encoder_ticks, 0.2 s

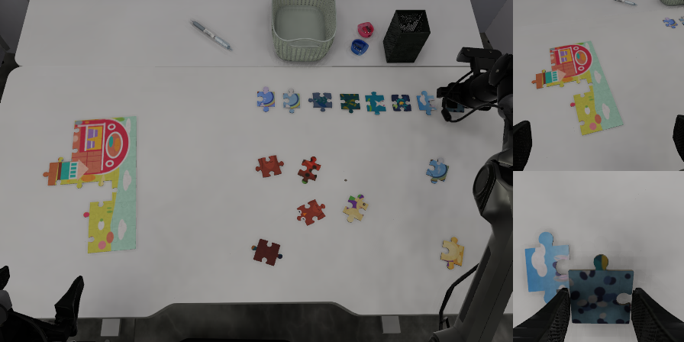R joints -18 148 -132 7 58 -17, 569 -456 48, 37 0 -93, -5 -100 -2, 43. L joints -4 -2 -28 -2 64 3, 101 297 246, 84 -6 -53, -9 -100 -2, 100. Camera -5 0 863, 42 0 -91, 3 -100 2
1847,3736,542,2123,2710,1852,43,2006,2021,1735,2028,2781,2086,100

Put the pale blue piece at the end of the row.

1834,3839,389,2131,2740,1784,38,2006,2021,1735,2028,2781,2086,100
